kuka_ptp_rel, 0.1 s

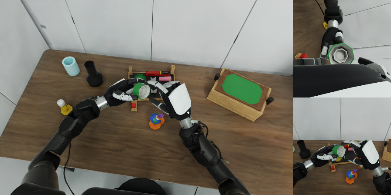R joints -20 -18 37 -13 -46 -3 -24, 394 27 233, 18 94 -28, 27 23 93, 67, tips -61 107 171, -57 195 167, -39 119 98, -57 126 97, -77 128 95. L joints -20 30 -22 -6 -59 20 -17, 407 64 220, -25 -70 67, 93 -36 -3, 54, tips 60 115 172, 55 191 164, 41 124 102, 57 127 101, 77 129 98. Camera 37 -9 846, 48 6 -88, 13 -99 0

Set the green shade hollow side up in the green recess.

R: PTP_REL {A1 0.19, A2 0.19, A3 0.16, A4 -0.40, A5 -0.32, A6 0.46, A7 0.28}
R: GRIP(74.1)
L: PTP_REL {A1 -0.06, A2 0.05, A3 -0.04, A4 0.08, A5 -0.06, A6 -0.08, A7 -0.05}
L: GRIP(7.5)
